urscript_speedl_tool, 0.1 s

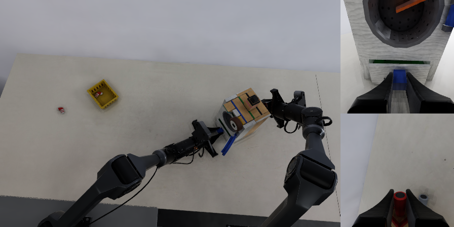R 389 886 415, -34 70 63, 34 71 -61, 17. L 200 936 312, 85 25 45, 47 -1 -88, 18. Camera 966, 0 92 39, 100 0 0

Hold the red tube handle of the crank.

speedl(in_tool([0.000, 0.000, 0.000, 0.00, 0.00, 0.00]), a=5) # right
rq_move(255) # right
speedl(in_tool([0.001, -0.002, 0.025, 0.00, 0.00, 0.00]), a=5) # left
rq_move(255) # left
